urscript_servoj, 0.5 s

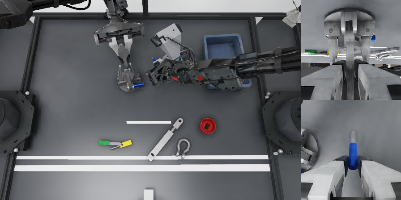R joints -15 18 27 -65 27 97, 193 -35 69, 52 41 -75, 58 -81 -4, 10. L joints 44 39 -12 -40 93 -49, 197 76 82, -73 -16 -66, 21 -98 0, 10. Camera -130 -14 704, 29 1 -96, 0 -100 -1
servoj([-0.2589, 0.3135, 0.4784, -1.1416, 0.4743, 1.6880]) # right
rq_move(209) # right
servoj([0.7736, 0.6836, -0.2083, -0.6901, 1.6196, -0.8478]) # left
rq_move(210) # left

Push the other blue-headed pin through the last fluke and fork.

servoj([-0.4191, 0.3001, 0.5418, -1.2827, 0.0336, 1.4782]) # right
rq_move(255) # right
rq_move(255) # left
